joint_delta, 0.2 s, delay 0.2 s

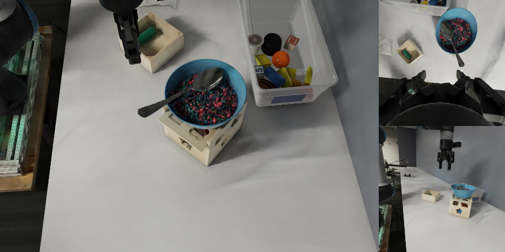R joints -214 -93 85 -82 -90 -42, 459 -155 317, 0 0 -100, 13 -99 0, 85. Camera 542 -604 841, 2 45 -89, 100 -6 -1

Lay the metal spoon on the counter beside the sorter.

R462573450477503301500
